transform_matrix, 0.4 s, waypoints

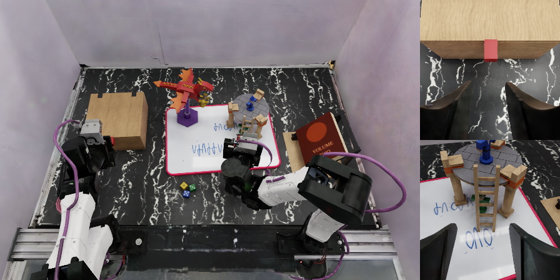R 294 -105 135, 97 -21 -6, -21 -98 2, 64. L 267 348 121, 86 5 -50, 6 -100 0, 41. Camera -168 12 930, 51 -1 -86, 0 -100 1
right matrix: 0.065 -0.212 0.975 0.294 0.007 -0.977 -0.213 -0.105 0.998 0.020 -0.062 0.135; gripper: 0.064
left matrix: 0.500 0.063 0.864 0.267 0.034 -0.998 0.053 0.348 0.866 0.003 -0.501 0.121; gripper: 0.041

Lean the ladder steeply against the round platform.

right matrix: 0.067 -0.215 0.974 0.292 -0.006 -0.977 -0.215 -0.105 0.998 0.008 -0.066 0.137; gripper: 0.065
left matrix: 0.499 0.057 0.865 0.267 0.032 -0.998 0.048 0.348 0.866 0.003 -0.500 0.122; gripper: 0.042
